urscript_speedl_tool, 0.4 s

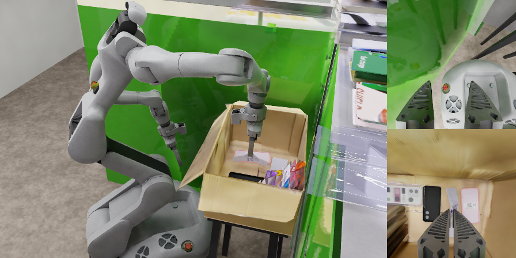R 247 994 1272, 0 100 0, 21 0 98, 8. L -85 1295 1616, 25 97 6, 24 0 -97, 119. Base. Camera 1037, 0 56 83, 100 0 0

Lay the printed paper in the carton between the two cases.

speedl(in_tool([0.001, -0.003, 0.026, -0.01, 0.00, -0.03]), a=5) # right
rq_move(255) # right
speedl(in_tool([0.000, 0.000, 0.000, 0.00, 0.00, 0.00]), a=5) # left
rq_move(3) # left
set_base([0.000, 0.000, 0.000])
